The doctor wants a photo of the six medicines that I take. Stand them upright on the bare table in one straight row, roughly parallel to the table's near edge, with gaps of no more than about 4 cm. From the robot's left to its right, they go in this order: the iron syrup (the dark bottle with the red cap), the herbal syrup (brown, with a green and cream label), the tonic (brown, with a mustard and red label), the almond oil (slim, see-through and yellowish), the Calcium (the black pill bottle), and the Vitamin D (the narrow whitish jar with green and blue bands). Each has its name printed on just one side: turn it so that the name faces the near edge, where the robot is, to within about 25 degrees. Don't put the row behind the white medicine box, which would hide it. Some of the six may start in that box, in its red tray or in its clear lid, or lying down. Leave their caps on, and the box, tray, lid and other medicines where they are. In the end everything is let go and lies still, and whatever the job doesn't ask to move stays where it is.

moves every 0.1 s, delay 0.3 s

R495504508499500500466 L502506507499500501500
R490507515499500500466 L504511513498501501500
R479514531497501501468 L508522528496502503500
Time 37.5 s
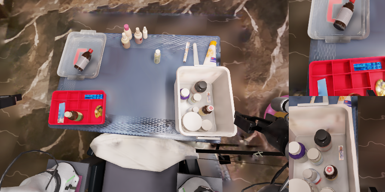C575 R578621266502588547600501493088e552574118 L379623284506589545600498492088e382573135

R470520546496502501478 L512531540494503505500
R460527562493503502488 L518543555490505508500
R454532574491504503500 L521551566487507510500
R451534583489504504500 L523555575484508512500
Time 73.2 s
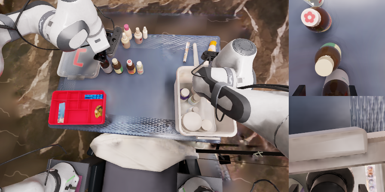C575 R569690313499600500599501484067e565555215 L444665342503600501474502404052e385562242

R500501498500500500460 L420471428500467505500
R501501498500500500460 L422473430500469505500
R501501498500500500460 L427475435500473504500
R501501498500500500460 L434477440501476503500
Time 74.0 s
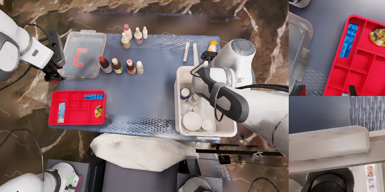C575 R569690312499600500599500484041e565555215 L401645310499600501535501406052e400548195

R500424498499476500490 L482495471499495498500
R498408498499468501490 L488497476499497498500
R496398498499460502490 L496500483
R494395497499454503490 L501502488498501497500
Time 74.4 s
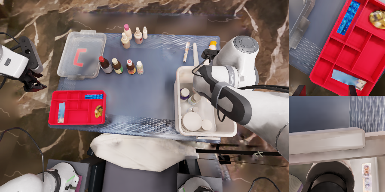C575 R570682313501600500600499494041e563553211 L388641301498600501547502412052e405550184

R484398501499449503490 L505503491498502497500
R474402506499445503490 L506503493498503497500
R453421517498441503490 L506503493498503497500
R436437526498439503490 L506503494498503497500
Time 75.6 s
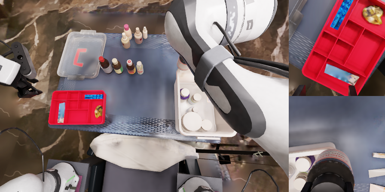C575 R533630328502600501499499600041e555553210 L387641296500600500547500412052e406551180

R448555534497441502490
R457564531498444503490
R469567526499449503490
R477566522499454503490
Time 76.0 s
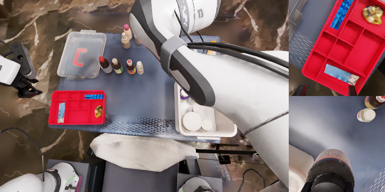C575 R513641337503600500440502580041e553561224 L387641296500600500547500412052e406551180

R484560517500461504490
R488556512500465504490
R492549508501471504490
R494544505501476503490
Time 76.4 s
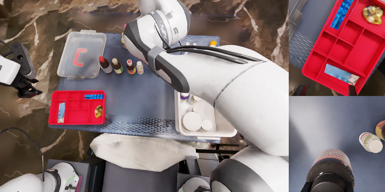C575 R506665342504600499410504544041e552569235 L387641296500600500547500412052e406551180

R495536504501482503490
R496530504500486503490
R497521504500491503490
R497516505501494504490
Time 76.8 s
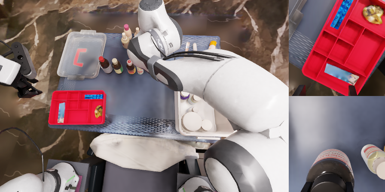C575 R505682343504600499402504521041e552575241 L387641296500600500547500412052e406551180

R498506505501496504490
R498500505501497503490
R499495505501498503490
R499493505501498503490
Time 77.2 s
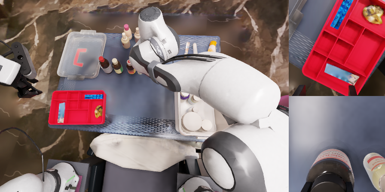C575 R504690343503600499401503515041e552578243 L387641296500600500547500412052e406551180

R498493505501498503490
R499493504501498503490
R498494503
R498495502
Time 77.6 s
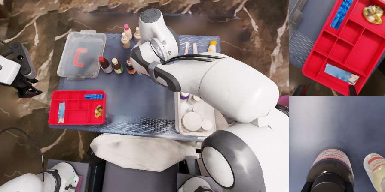C575 R504690343503600499401503514041e553579244 L387641296500600500547500412052e406551180

R498496500
R498497499
R498498499
R499499499
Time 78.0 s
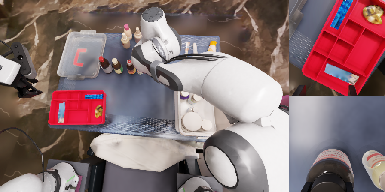C575 R504689344501600500401501513041e553579244 L387641296500600500547500412052e406551180

hold
hold
R500500499
R500502500
R501504500
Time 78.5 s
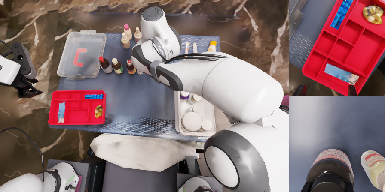C575 R504689344500600500401500513041e554578244 L387641296500600500547500412052e406551180

R501505500
R501505500
R501505500
R501505500500500499524
R501505500500500499524
R501505500500500499524
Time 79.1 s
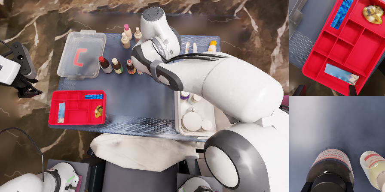C575 R504689344500600500401500513041e554578244 L387641296500600500547500412052e406551180

R500505500500500499517
R500504500500500500508
R499503500
R499502500
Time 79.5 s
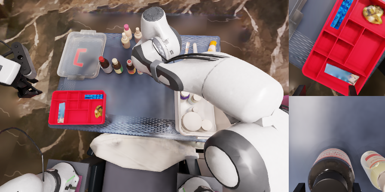C575 R504690344500600500401500513065e554579244 L387641296500600500547500412052e406551180

hold
hold
hold
hold
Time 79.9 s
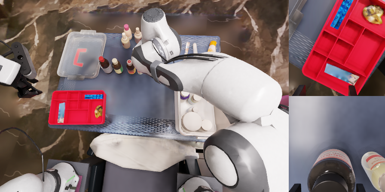C575 R504691344500600500401500513065e553579244 L387641296500600500547500412052e406551180

hold
R500490501
R500481500
R502461499
R504443496
R518427482498501499500
R530419469498502499500
R549427453497510499500
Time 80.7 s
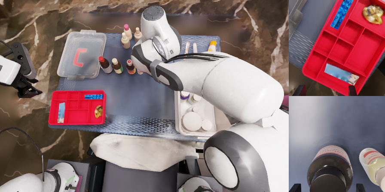C575 R504685345500600502401499513065e554576241 L387641296500600500547500412052e406551180

R563440439497519499500
R573459427497528498500
R577472420497535497500
R577484418497541497500
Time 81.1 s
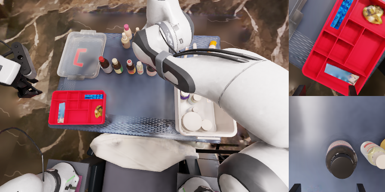C575 R513663340498600502402497521065e556565230 L387641296500600500547500412052e406551180

R575491420499544497500
R571499425500543497500
R566506429501541497500
R557516437501536498500
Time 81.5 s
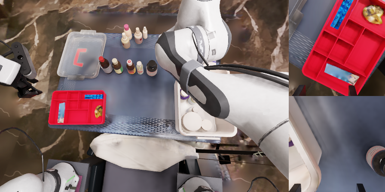C575 R535656322498600499417500555065e558553211 L387641296500600500547500412052e406551180

R549523443501532498500
R536532455501526498500
R526538466501522498500
R514539477500516499500
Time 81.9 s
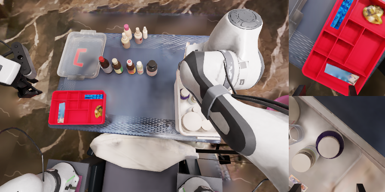C575 R555660305499600499443500582065e556548196 L387641296500600500547500412052e406551180

R507537486500512499500
R503530493500507499500
R501525497500504499500
R502517499
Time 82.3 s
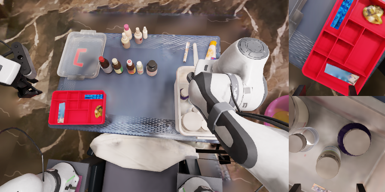C575 R561672297500600499458500591065e556548193 L387641296500600500547500412052e406551180

R502509500
R503504500
R503501500
R503501500
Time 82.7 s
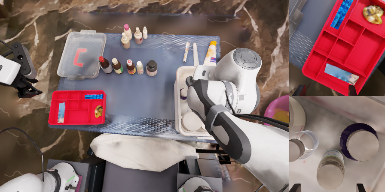C575 R561678296499600500461500592065e557548195 L387641296500600500547500412052e406551180

R503501500
R503501500
hold
hold
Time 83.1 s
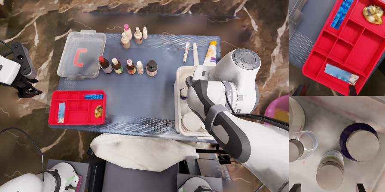C575 R561678296499600500461500592065e557548196 L387641296500600500547500412052e406551180

hold
hold
hold
hold
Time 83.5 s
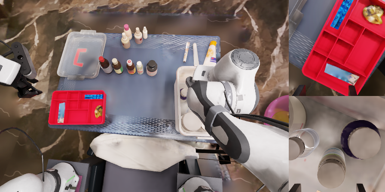C575 R562678296501600500462501592065e557548196 L387641296500600500547500412052e406551180

hold
R499508500
R498516500500501500500
R498525500
R498531499500502500500
R498531498
R499528498
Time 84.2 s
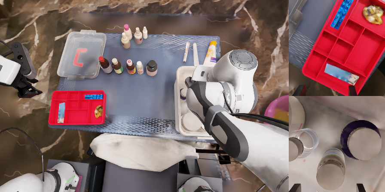C575 R562681297501600500462501593065e558549198 L387641296500600500547500412052e406551180

R499522498
R500517499
R501510499
R502505498
